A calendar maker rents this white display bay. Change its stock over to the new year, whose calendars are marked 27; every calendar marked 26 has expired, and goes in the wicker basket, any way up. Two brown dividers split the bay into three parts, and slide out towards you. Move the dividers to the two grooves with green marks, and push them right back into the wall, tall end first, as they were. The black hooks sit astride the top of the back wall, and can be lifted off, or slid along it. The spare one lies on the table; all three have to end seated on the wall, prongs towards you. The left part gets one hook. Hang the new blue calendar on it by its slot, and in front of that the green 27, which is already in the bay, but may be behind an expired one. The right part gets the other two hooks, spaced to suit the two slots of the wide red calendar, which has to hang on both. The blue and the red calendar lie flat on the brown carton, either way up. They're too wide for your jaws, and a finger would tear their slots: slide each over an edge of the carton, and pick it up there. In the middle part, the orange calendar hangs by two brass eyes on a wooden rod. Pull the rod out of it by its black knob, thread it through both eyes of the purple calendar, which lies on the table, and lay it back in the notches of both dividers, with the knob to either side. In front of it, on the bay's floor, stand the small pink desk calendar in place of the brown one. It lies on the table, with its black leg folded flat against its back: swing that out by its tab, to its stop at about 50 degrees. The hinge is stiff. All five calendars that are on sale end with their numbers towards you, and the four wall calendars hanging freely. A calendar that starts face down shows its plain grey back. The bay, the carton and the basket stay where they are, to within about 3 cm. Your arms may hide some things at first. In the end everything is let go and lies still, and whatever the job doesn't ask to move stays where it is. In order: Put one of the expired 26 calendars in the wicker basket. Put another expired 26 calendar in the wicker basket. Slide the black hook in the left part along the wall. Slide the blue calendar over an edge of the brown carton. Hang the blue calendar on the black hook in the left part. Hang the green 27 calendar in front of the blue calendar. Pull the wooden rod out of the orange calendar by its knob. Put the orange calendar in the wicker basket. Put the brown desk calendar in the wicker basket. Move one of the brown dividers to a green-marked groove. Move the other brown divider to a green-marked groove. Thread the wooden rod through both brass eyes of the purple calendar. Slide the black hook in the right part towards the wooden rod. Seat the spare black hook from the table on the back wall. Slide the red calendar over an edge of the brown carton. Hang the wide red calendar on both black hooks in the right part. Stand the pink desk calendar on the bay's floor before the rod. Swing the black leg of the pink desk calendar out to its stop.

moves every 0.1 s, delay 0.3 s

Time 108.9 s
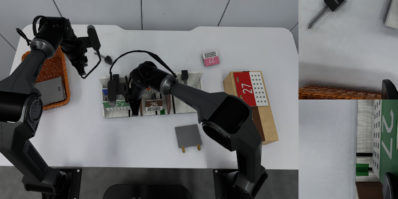C568 R482691325472596501493497600005 L441674359505599516533513407018

R498501497
R498501497
R498501497
R498501497
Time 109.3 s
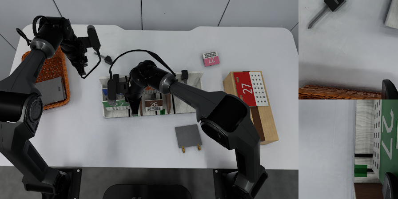C568 R482691326472596501493497600005 L441674359505599516533513407018

R498501498
R499500498
R500500499
hold
hold
